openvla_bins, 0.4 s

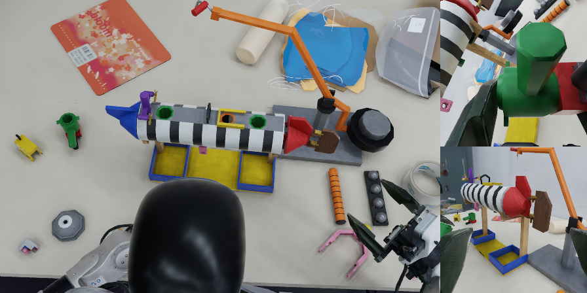R 238 89 759, -68 -71 17, 72 -60 35, 81. L -13 122 843, 86 -32 40, 16 91 39, 56. Camera 893, 0 -50 -87

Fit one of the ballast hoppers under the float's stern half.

128 128 128 128 128 128 255 131 131 129 132 128 133 154
